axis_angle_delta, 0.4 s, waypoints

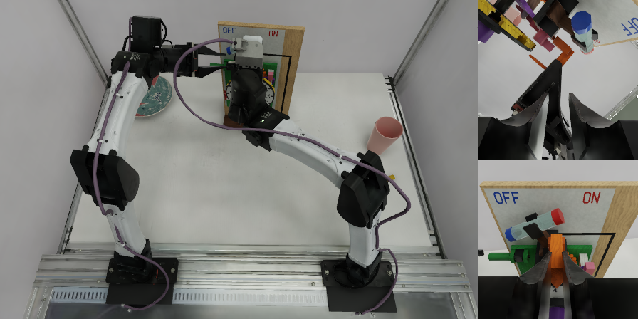R 456 1 372, 99 -12 5, -12 -99 1, 13. L 445 80 385, 42 -82 -39, 65 -3 76, 25. Camera -169 18 962, 49 2 -87, 1 -100 -1

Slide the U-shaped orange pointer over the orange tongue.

right position: -0.1 0.1 -0.9; rotation: 0.35 -0.53 -0.78 0.7; gripper: 0.0
left gripper: 2.6
